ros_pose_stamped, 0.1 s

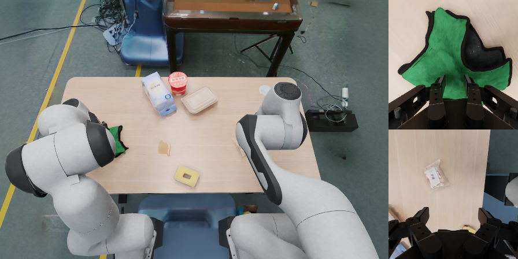R 335 -254 301, 0 -1 -100, -100 -2 0, 85. L 442 460 52, 0 0 -100, -79 61 0, 34. Camera -1 7 1105, 42 -2 -91, -1 -100 2
right_pose: {position: {x: 0.3347, y: -0.2541, z: 0.3005}, orientation: {x: 0.713, y: -0.702, z: 0.004, w: 0.006}}
right_gripper: {position: 0.0850}
left_pose: {position: {x: 0.4417, y: 0.4603, z: 0.0517}, orientation: {x: 0.442, y: -0.897, z: -0.001, w: 0.000}}
left_gripper: {position: 0.0336}

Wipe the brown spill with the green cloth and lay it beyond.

left_pose: {position: {x: 0.4458, y: 0.4646, z: 0.0344}, orientation: {x: 0.442, y: -0.897, z: -0.003, w: 0.001}}
left_gripper: {position: 0.0305}
